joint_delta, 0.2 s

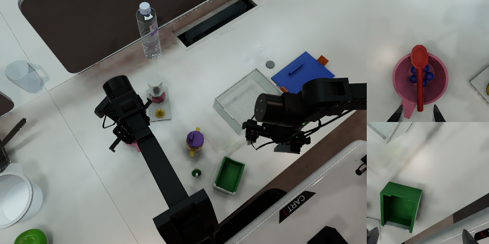R joints 50 106 95 -69 -5 98, 234 5 128, -1 19 -98, -73 -67 -12, 76. L joints -6 126 117 -64 -7 -25, 493 276 90, 24 9 -97, 36 -93 0, 26. Camera 206 291 772, 30 -21 -93, -57 -82 0

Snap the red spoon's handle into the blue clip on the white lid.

R500500500500500500499 L501502482524499501499
